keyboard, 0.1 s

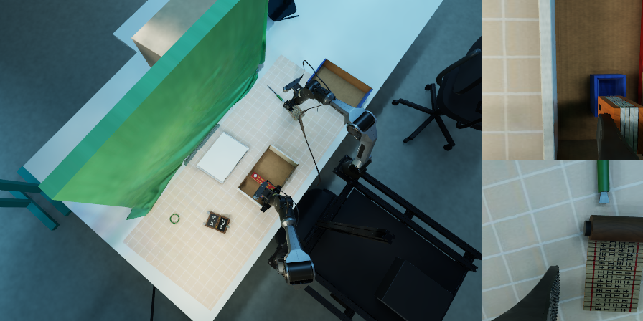R 286 1121 558, -13 97 19, 79 -1 61, 93. L 127 1138 58, -22 96 16, 61 0 79, 19. Camera 1218, 0 98 21, 100 0 0

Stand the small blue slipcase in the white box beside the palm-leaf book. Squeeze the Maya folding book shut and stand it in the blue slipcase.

R> f2 w3 L> x19
